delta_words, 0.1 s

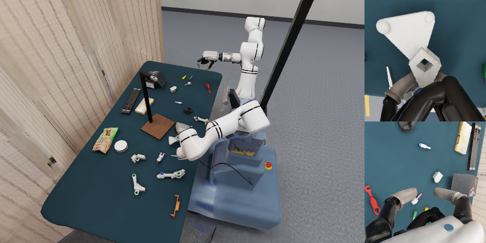R 128 815 1162, -54 82 -18, -84 -53 12, 26, tips 14 95 119, 4 121 150, -8 77 94, -25 82 78, -43 76 77. L -2 1008 715, 17 98 1, 6 -2 100, 23, tips 18 95 116, 44 116 141, 34 76 79, 51 74 70, 61 81 51. Camera 1053, 0 76 64, 100 0 0

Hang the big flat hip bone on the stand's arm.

R right 0 tipaway 0 open 8t500500500i500500500 L left 3 up 11 away 1 tipaway 0 close 23i500500500
